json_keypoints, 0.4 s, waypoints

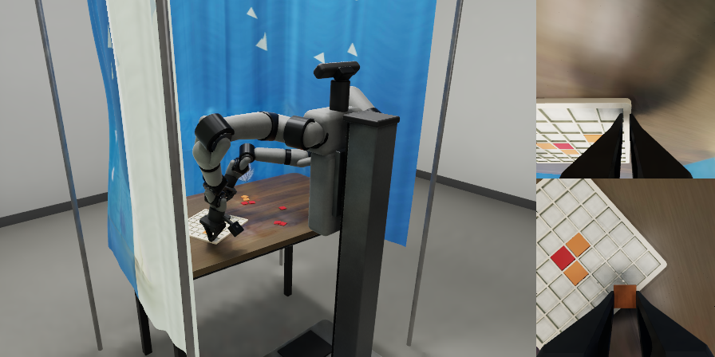R 459 167 50, 17 45 -88, 94 -35 0, 24. L 276 313 17, 24 9 -97, -35 94 0, 7. Camera -852 983 719, 72 -60 -34, -64 -77 0
{"right": {"points": [439.0, 112.2, 154.8, 438.8, 174.3, 49.8, 480.1, 158.8, 49.8]}, "left": {"points": [247.0, 302.7, 133.2, 271.1, 325.8, 17.1, 280.6, 300.6, 17.2]}}

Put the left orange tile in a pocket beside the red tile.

{"right": {"points": [417.0, 170.5, 153.6, 393.0, 226.0, 48.2, 430.9, 229.2, 48.2]}, "left": {"points": [247.1, 302.8, 133.2, 272.0, 323.6, 17.1, 279.8, 302.8, 17.2]}}
